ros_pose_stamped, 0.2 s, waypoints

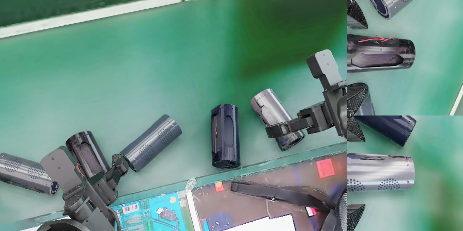R 478 -345 30, 32 37 -88, 22 -93 -31, 101. L 487 99 38, 63 -7 -77, 21 -94 26, 94. Camera 156 15 976, 40 -12 -91, -28 -96 0
right_pose: {position: {x: 0.4782, y: -0.3453, z: 0.0303}, orientation: {x: -0.965, y: -0.080, z: -0.178, w: 0.175}}
right_gripper: {position: 0.1008}
left_pose: {position: {x: 0.4871, y: 0.0985, z: 0.0381}, orientation: {x: 0.929, y: 0.147, z: 0.327, w: 0.090}}
left_gripper: {position: 0.0943}

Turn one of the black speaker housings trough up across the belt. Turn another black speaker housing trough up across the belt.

right_pose: {position: {x: 0.4746, y: -0.3430, z: 0.0277}, orientation: {x: -0.969, y: -0.094, z: -0.202, w: 0.108}}
right_gripper: {position: 0.1006}
left_pose: {position: {x: 0.4762, y: 0.1037, z: 0.0333}, orientation: {x: 0.907, y: 0.178, z: 0.349, w: 0.155}}
left_gripper: {position: 0.0814}
